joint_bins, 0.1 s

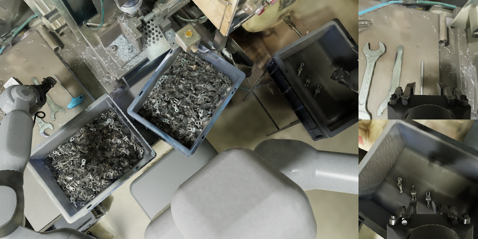R joints -10 -57 -65 110 142 -31 19, 40 -696 191, 18 -26 -95, -92 -39 -6, 34. L joints 144 62 -86 -59 -148 33 -23, 723 167 148, 44 -21 -87, 5 -96 26, 47. Camera 127 -5 1252, 15 -12 -98, -63 -78 0

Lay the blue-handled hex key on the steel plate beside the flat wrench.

128 128 128 128 128 128 128 99 124 126 128 124 126 130 125 142
